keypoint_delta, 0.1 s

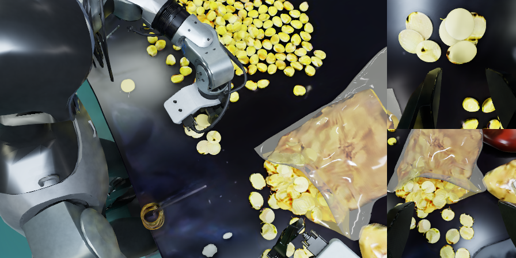R 195 522 -9, 56 59 58, 72 0 -70, 82. L 28 649 259, -5 100 -4, -49 1 87, 42. Camera 704, 0 95 32, 100 0 0

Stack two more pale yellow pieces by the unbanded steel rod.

R500500500 L500500501503501493499500501
